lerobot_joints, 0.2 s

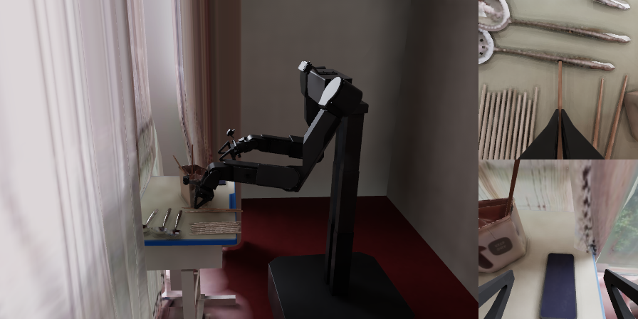R joints 4 5 -1 -104 -5 1 33, 444 -230 145, 92 1 -38, 2 -100 1, 99. L joints 33 -8 -32 65 23 26 -62, 568 154 62, 47 2 -88, 4 -100 0, 3. Camera 549 1788 861, -9 -93 -34, -100 10 0
{"right_j1.pos": 4.0, "right_j2.pos": 5.5, "right_j3.pos": -1.5, "right_j4.pos": -104.4, "right_j5.pos": -5.3, "right_j6.pos": 0.5, "right_j7.pos": 33.0, "right_grip.pos": 99, "left_j1.pos": 32.9, "left_j2.pos": -8.4, "left_j3.pos": -31.7, "left_j4.pos": 64.8, "left_j5.pos": 22.9, "left_j6.pos": 26.1, "left_j7.pos": -62.3, "left_grip.pos": 3}

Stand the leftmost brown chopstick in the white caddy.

{"right_j1.pos": 3.8, "right_j2.pos": 5.5, "right_j3.pos": -1.5, "right_j4.pos": -104.7, "right_j5.pos": -5.4, "right_j6.pos": 0.5, "right_j7.pos": 33.5, "right_grip.pos": 99, "left_j1.pos": 32.9, "left_j2.pos": -8.5, "left_j3.pos": -31.7, "left_j4.pos": 65.5, "left_j5.pos": 22.9, "left_j6.pos": 26.1, "left_j7.pos": -62.4, "left_grip.pos": 0}
